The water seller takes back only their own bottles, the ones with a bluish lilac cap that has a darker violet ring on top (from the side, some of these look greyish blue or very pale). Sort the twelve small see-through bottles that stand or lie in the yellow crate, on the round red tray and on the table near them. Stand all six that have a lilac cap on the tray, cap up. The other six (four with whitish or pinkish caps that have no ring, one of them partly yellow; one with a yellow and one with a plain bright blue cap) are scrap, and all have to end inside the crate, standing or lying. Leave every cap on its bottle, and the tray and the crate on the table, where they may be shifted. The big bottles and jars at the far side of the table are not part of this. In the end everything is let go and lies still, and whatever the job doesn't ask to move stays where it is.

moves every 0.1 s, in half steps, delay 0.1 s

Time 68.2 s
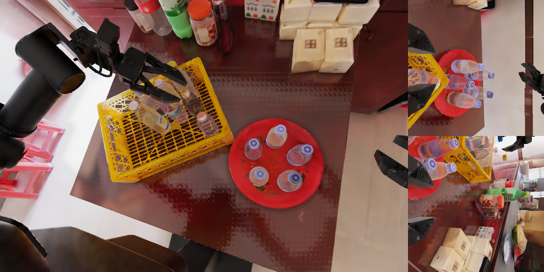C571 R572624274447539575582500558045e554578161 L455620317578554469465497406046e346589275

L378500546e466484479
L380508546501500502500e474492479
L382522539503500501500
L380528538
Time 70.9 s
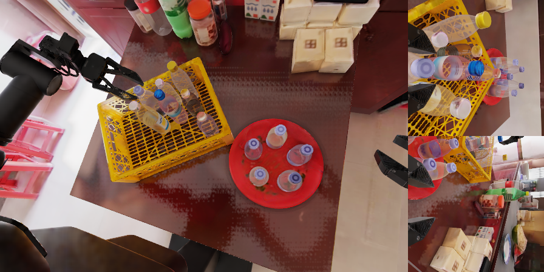C571 R572624274447539575582500558045e554578161 L416634328576557469463499407046e337585268

L501498502500500500460
L500500500500500500465
L500500500500500500472
L499500498500500500472
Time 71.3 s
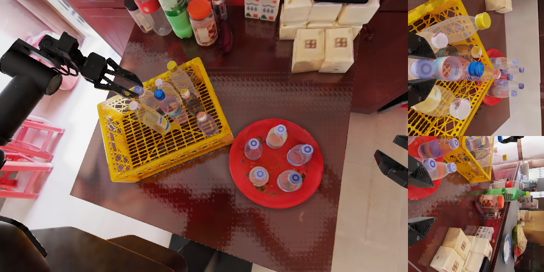C571 R572624274447539575582500558045e554578161 L416633328576557469463500407029e337585268

L499500498500500500472
L501486497
L501472497
L498450501
L494436502501500504490
L493420504504502507490
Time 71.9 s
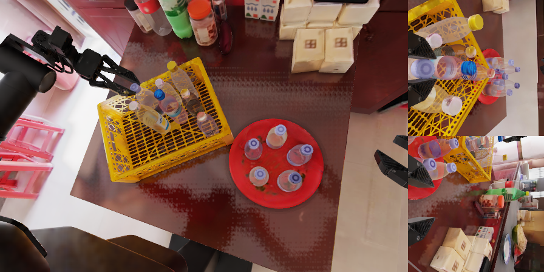C571 R572624274447539575582500558045e554578161 L416627328576557469463499407029e335582268

L493412504507502508490
L501404504511502507490
L506400500510502505490
L520386498512504505490
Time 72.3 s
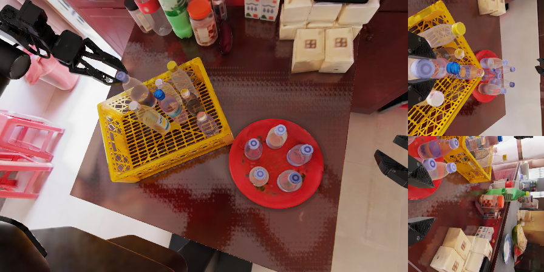C571 R572624274447539575582500558045e554578161 L416610328573562471463500407029e331574269

L530378497516504503490
L556374491518504497490
L571380486517504493490
L581402479513504490490
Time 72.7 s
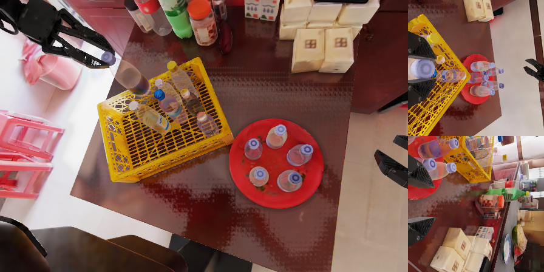C571 R572624274447539575582500558045e554578161 L423588326572565475461507408029e332568273

L582422474510506486490
L585450463505506488490
L589468457498506488490
L604488444495508489490
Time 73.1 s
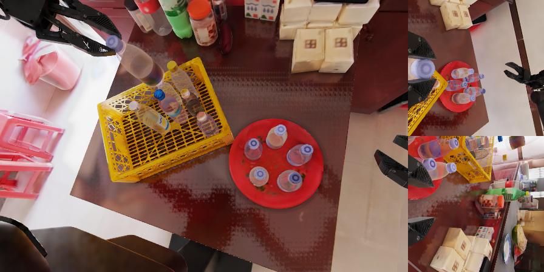C571 R572624274447539575582500558045e554578161 L440575321577560476460514409029e338570280

L615502439494508487490
L622514426492510488490e579560530
L623524424488510489490e587566525
L626530419486508490490
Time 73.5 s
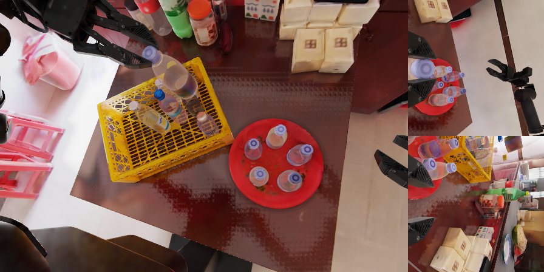C571 R572624274447539575582500558045e554578161 L462576310580552471458513410029e350578286

L623534418487506492490
L621536416489506491490
L619538417487506492490
L612542417488504495490e597560482
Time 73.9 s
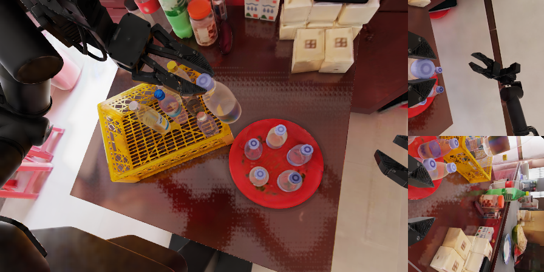C571 R572624274447539575582500558045e554578161 L487582296582544465457509410029e367590287

L607544420489504497490e595556475
L587540429489504497490
L569544447492500500490
L542534468
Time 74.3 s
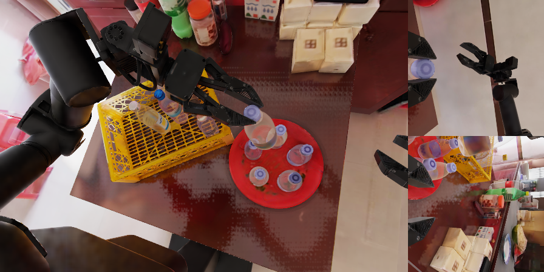C571 R572624274447539575582500558045e554578161 L506591283583541462457504410029e383599284

L525524473
L512512490
L505506494
hold
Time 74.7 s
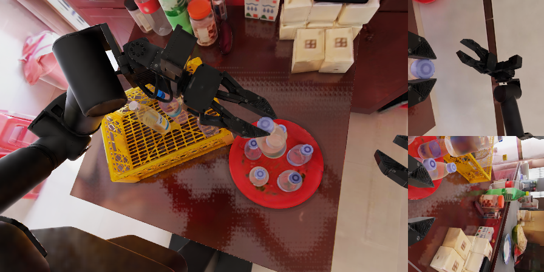C571 R572624274447539575582500558045e554578161 L511595279583541461457503410029e387601282

hold
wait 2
L510512491499500503490
L519524486
L531558480499496509490
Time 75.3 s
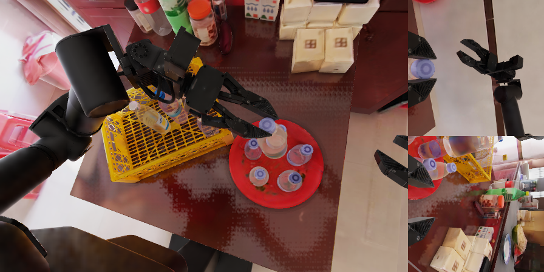C571 R572624274447539575582500558045e554578161 L512597279583541462457503410029e388601281

L540586475500494513490
L535596472500496515490
L527596479502496514490
L521584485504496513490
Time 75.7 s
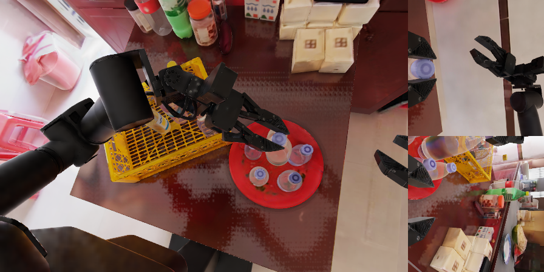C571 R572624274447539575582500558045e554578161 L519613275580548466461500408029e392604278

L517576486502498512490
L513564490503498510490
L512560490503496510490
L507546489
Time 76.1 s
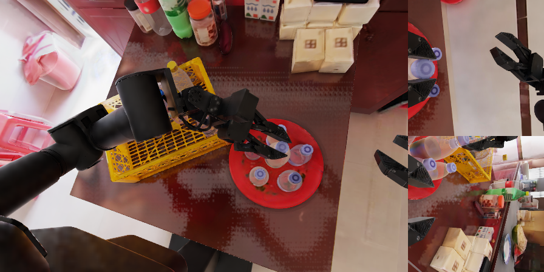C571 R572624274447539575582500558045e554578161 L523628274577556469463500407029e394606276

L503536495e492498502
L498528501e490496507
L495522506
L499510504
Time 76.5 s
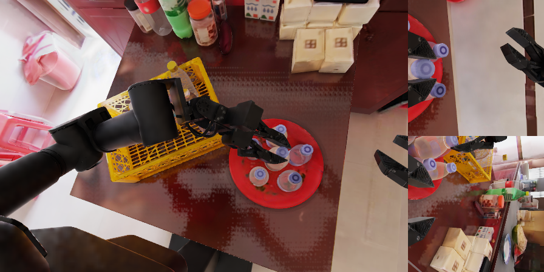C571 R572624274447539575582500558045e554578161 L523635272577557469463499407029e394606276

L499504503
hold
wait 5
L500498500500500500521
L498498501500500500521
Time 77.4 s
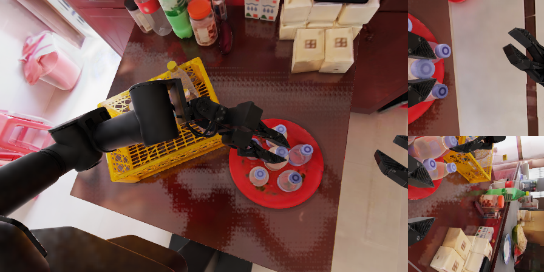C571 R572624274447539575582500558045e554578161 L523636272576557470464499407029e393606276

L491490505500500500519
L484482509500500500508
L464458518
L445438526
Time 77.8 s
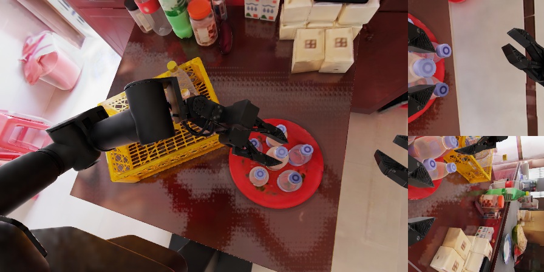C571 R572624274447539575582500558045e554578161 L520633273576557469463499407048e391605277

L448416529
L458404526
L472406519
L480418517
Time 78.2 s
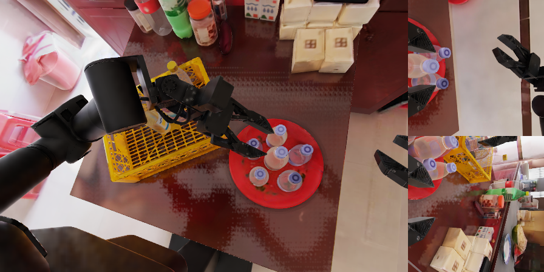C571 R572624274447539575582500558045e554578161 L511617277576557469463498407049e387602281

L488444510
L495460506
L498480501
L500490500
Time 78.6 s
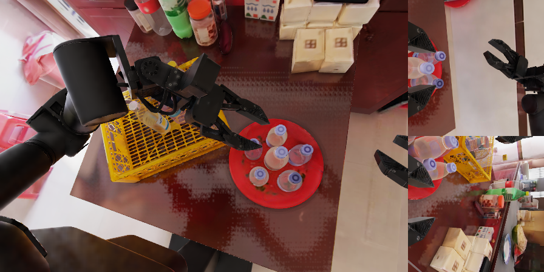C571 R572624274447539575582500558045e554578161 L508608278576557470464499407049e387599284

hold
hold
hold
hold
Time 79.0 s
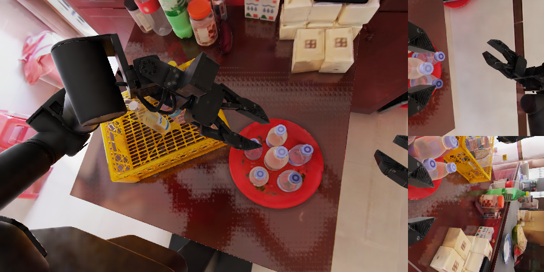C571 R572624274447539575582500558045e554578161 L508607278576557470464499407049e388598285

hold
hold
hold
hold
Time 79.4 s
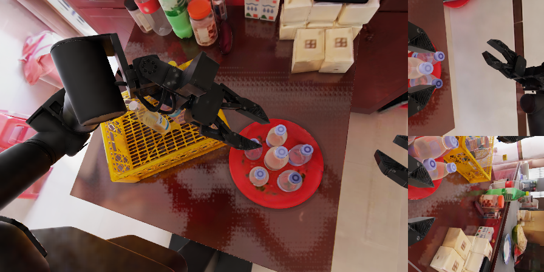C571 R572624274447539575582500558045e554578161 L508607278576557470463499407049e388598285

hold
hold
hold
hold
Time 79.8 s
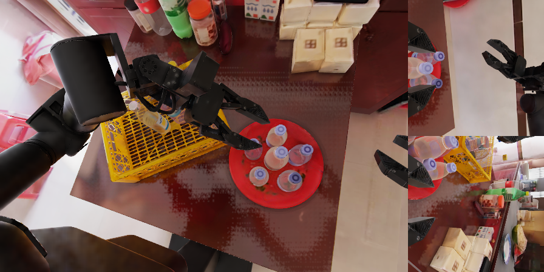C571 R572624274447539575582500558045e554578161 L508607278576557470463499407049e388598285

done
